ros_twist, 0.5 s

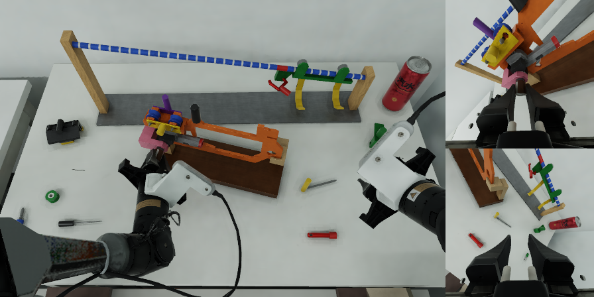R 246 -260 175, 66 10 -74, 62 -63 47, 30. L 315 141 113, 93 12 -33, -17 -67 -72, 18. Camera -4 -7 705, 50 2 -87, 1 -100 -1

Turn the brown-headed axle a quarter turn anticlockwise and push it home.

right_twist: {linear: {x: 0.000, y: 0.000, z: 0.000}, angular: {x: 0.00, y: 0.00, z: 0.00}}
right_gripper: {position: 0.031}
left_twist: {linear: {x: 0.000, y: 0.000, z: 0.000}, angular: {x: 0.00, y: 0.00, z: 0.00}}
left_gripper: {position: 0.006}
